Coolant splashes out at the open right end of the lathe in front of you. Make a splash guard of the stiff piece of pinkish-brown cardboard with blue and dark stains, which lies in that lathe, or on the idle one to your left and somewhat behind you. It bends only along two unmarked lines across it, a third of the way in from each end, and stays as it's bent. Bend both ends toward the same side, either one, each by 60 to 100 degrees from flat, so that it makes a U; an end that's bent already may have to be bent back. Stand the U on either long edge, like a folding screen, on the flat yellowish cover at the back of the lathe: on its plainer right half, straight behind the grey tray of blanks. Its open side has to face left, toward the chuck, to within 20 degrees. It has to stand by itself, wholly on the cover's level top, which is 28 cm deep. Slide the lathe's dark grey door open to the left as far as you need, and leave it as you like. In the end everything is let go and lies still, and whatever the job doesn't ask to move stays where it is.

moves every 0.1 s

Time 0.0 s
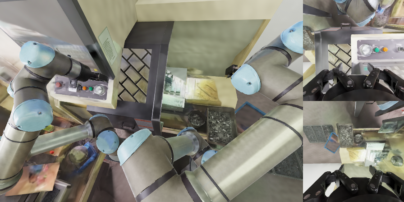C555 R592617358511589545403500524088 L418614367512587548403500524088

L498500501500499500500
L492500504500497502500
L484501508501493504500
L474502512501489507500
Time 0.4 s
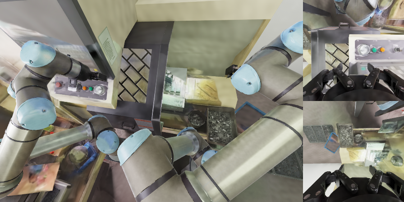C555 R592617358511589545403500524088 L414614369507587549402497519088

L464502515501484509500
L453502516500481511500
L444502514500479512500
L434501511499477514500
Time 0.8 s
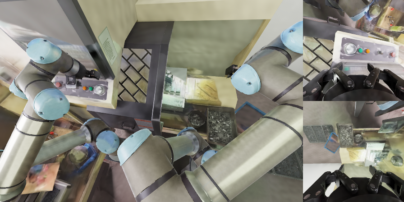C555 R592617358511589545403500524088 L397615374483586549401483495088

L426501506498475516500
L419501499496473517500
L413501489495472517500
L409500480493471517500
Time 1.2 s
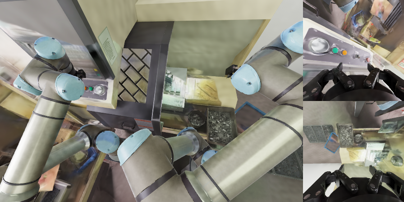C555 R592617358511589545403500524088 L367615373451581533414463464088

L406500470491471517500
L407499459489471516500
L409499448488471515500
L414499439486472514500
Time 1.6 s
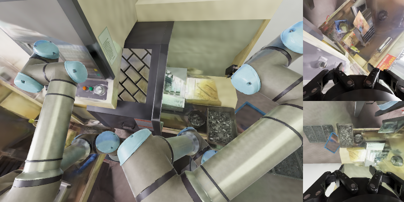C555 R592617358511589545403500524088 L333615357429571500441441444088

L420500431485473512500
L428499426484474510500
L437499422485475508500
L446499421485477507500
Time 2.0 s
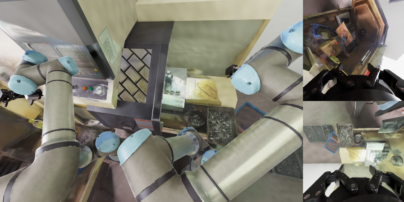C555 R592617358511589545403500524088 L308615330427558463469424443088

L455500421485479505500
L463500425486481504500
L471501431487483502500
L478500440489486501500
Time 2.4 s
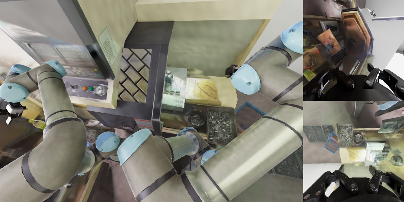C555 R592617358511589545403500524088 L295615303437546438485414451088

L484500451491489500500
L489500463494492500500
L494500477497495500500
L497500490
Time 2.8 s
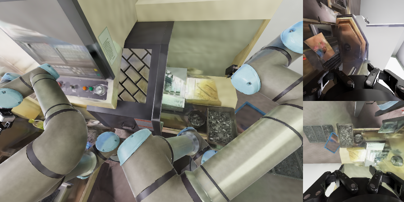C555 R592617358511589545403500524088 L291615290443542429490411456088

L499499498
hold
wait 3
L499501499497501500500
L495506495491502497500
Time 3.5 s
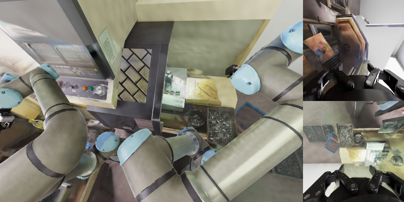C555 R592617358511589545403500524088 L291615290443540428489410458088

L491513489482503492500
L486519483473505487500
L482524479465507482500
L478530477457508477500
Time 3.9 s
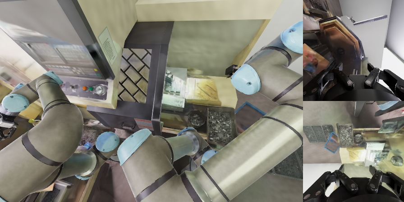C555 R592617358511589545403500524088 L285622284443523421471404493088

L476537478452509472500
L476544479448511468500
L477553482445512464500
L478563485443513460500
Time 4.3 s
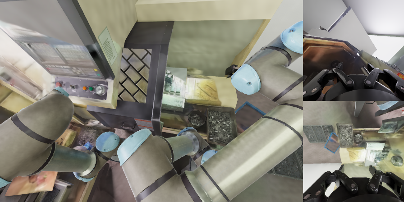C555 R592617358511589545403500524088 L276638277435495424441440554088

L482574488443514457500
L489585490444515455500
L499596491447517454500
L510603491449518455500
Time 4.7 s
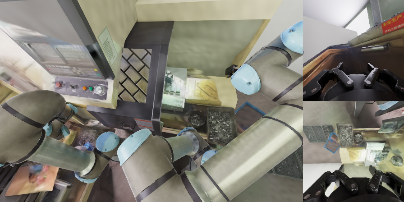C555 R592617358511589545403500524088 L273669274416490446446525580088

L521606491454519456500
L533604491458519458500
L542598492464519461500
L549589492470519465500
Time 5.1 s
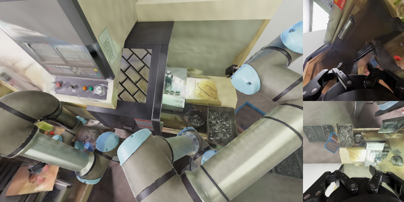C555 R592617358511589545403500524088 L284706271407515468493580559088

L550576493476517469500
L546561494482515475500
L537544496487511481500
L525527497492507489500
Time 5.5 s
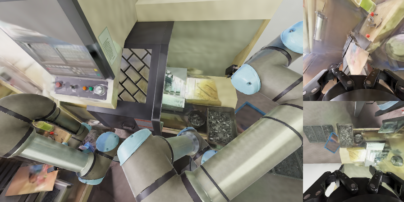C555 R592617358511589545403500524088 L299727270410537478527588539088

L512511499497503495500
L504503500
hold
hold
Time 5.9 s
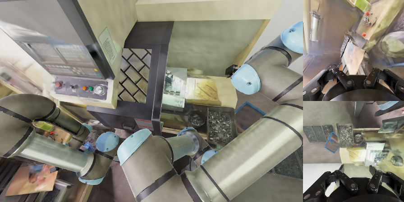C555 R592617358511589545403500524088 L301729270410539480530588537088

hold
L500505501496504504500
L501510502493509509500
L501515503490513511491
L501515503490513511491
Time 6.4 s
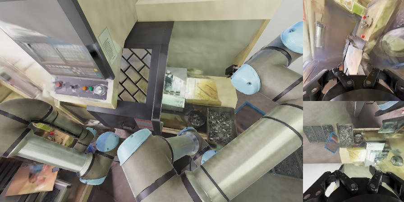C555 R592617358511589545403500524088 L301732271405528487524594526083

L499514504490513511488
L499514504490513512500
L495513504491513512492
L492512505491512511495
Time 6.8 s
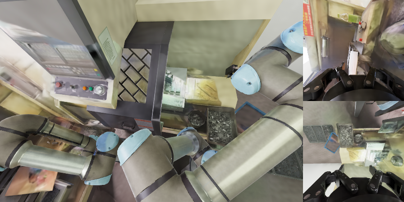C555 R592617358511589545403500524088 L300737272401513501513599511073

L489509504491512511488
L488507505490513511492
L486505503493508508484
L486503503497503503492
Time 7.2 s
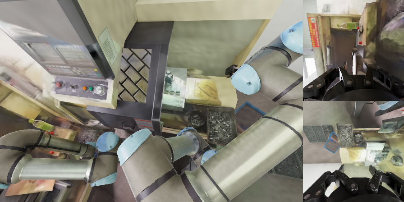C555 R592617358511589545403500524088 L296740274401502513502600500058

L485502503500500500485
L485502503500500500492
L484501503500500501484
L484500502500500500492
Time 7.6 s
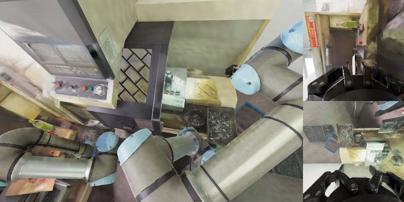C555 R592617358511589545403500524088 L290740275401502513502600501042

L484500502500500500485
L484500503500500500492
L488500502500500500462
L491499501500500500469
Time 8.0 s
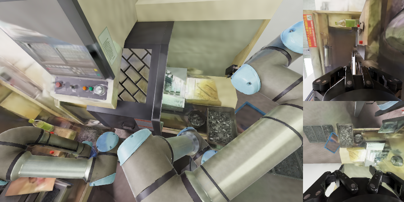C555 R592617358511589545403500524088 L285741276401502513502600501020

L496499500500500500471
L498500500500500501489
hold
hold
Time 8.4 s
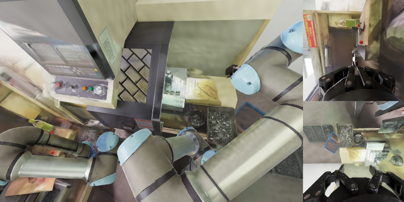C555 R592617358511589545403500524088 L285741276401501513501600501004

hold
hold
L501493500
L502486499
L505469499
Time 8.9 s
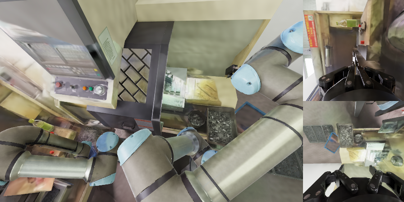C555 R592617358511589545403500524088 L285737276401501513501600501004

L507458498
L509448498
L509446498
L506464498
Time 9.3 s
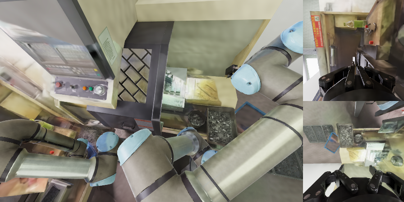C555 R592617358511589545403500524088 L288720275401501513501600501004

L503484499
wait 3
L498496503
L493485512500502503496
L485467526500504507497
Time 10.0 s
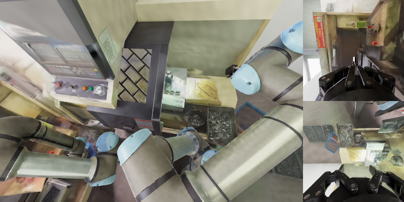C555 R592617358511589545403500524088 L287715277401499514499600501004

L480448541501507511496
L478429555502508515496
L481415568504510517497
L488401579506512520496
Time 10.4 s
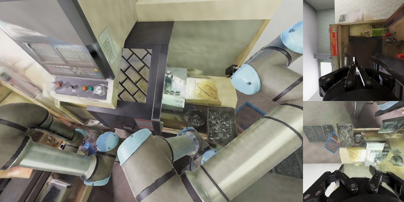C555 R592617358511589545403500524088 L279689298405480524481598505004

L498390587509514521496
L513382591512515522497
L529376591516516522496
L545375584519517521496
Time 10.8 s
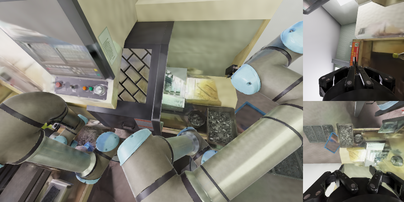C555 R592617358511589545403500524088 L285645331421451535458587526004

L559376574522518520497
L570381560524518517497
L577389544526519514497
L579399527528520511497
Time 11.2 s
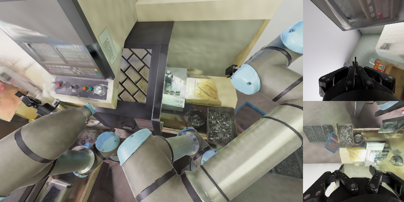C555 R592617358511589545403500524088 L311602351442425532452563561004

L576412510528520508496
L570424497528520505496
L560437486526520502496
L549450480524519500497
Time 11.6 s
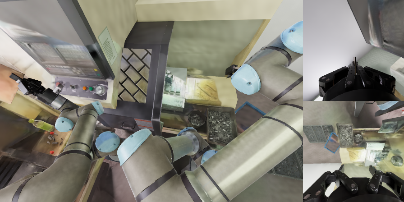C555 R592617358511589545403500524088 L335575350453413517468534588004

L539461476521517498496
L529471477518515497497
L520479479515513497496
L512487484511510498496
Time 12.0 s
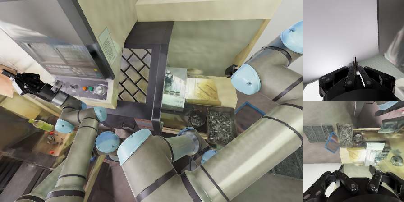C555 R592617358511589545403500524088 L345565342452412506486514598004

L507493490506506498497
L503498495502502499497
hold
hold
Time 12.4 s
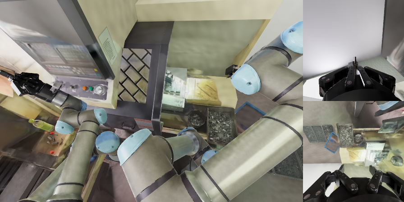C555 R592617358511589545403500524088 L347563340452413505490511599004

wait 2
L505496504500502501496
L518485514501507505496
L540469528501514510497
L562454537502521516496
L583443538504527520497
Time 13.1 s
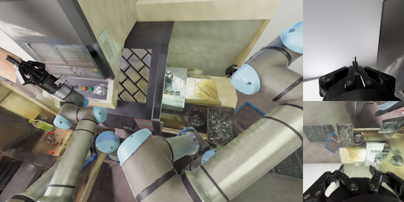C555 R592617358511589545403500524088 L363552350466407511507509599004

L600438530506531523497
L612437516508535524497
L616439498509536525497
L612443479511537524496
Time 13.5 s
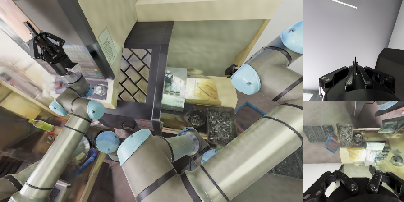C555 R592617358511589545403500524088 L403530354501400509546508588004

L602451462513536523497
L587459450514534521497
L570468445513530518497
L551476447512525515497
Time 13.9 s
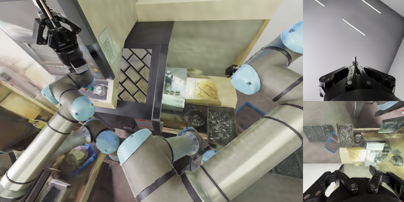C555 R592617358511589545403500524088 L433516337526404486576511565004

L533484456509519511497
L518491471506512507497
L507496487503505502497
L501498496
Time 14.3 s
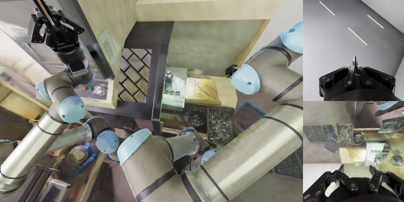C555 R592617358511589545403500524088 L440513328531408475583513554004

hold
hold
hold
L509502507497502503497
L534510527491508510496
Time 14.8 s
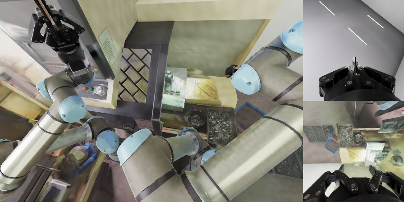C555 R592617358511589545403500524088 L442513329532408477583516553004

L570524553481515521497
L605545575471522530497
L628570585462527536497
L588553556474519524497
